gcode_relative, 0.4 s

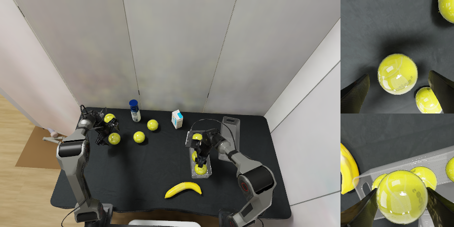R 286 -155 107, -2 9 -100, 98 -19 -3, 64. L 402 324 58, 6 -23 -97, 88 -46 16, 92. Camera -91 0 1060, 55 0 -83, 4 -100 2

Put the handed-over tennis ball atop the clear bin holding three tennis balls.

T1 G91 G1 X0.3 Y-0.3 Z-8.2 A0.0 B0.0 C0.0 S48.7
T2 G91 G1 X1.6 Y-0.8 Z-12.2 A0.0 B0.0 C0.0 S91.6
